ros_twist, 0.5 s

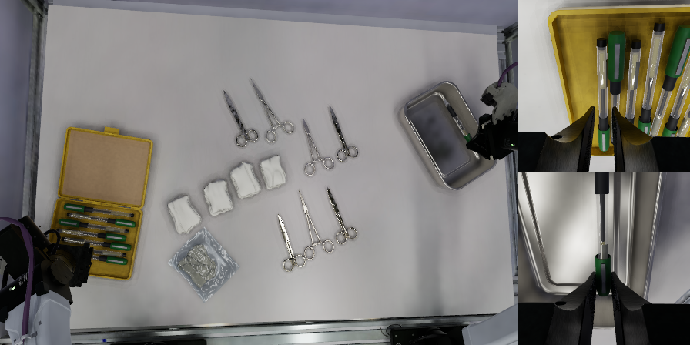R 458 -413 56, 34 21 -92, 49 -87 -3, 13. L 206 457 32, 6 23 -97, 99 -17 2, 16. Camera 303 199 850, 10 -13 -99, -1 -99 13

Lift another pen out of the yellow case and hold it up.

right_twist: {linear: {x: -0.001, y: 0.003, z: -0.036}, angular: {x: 0.00, y: 0.00, z: 0.00}}
right_gripper: {position: 0.000}
left_twist: {linear: {x: -0.008, y: -0.005, z: -0.021}, angular: {x: -0.05, y: 0.08, z: 0.00}}
left_gripper: {position: 0.016}
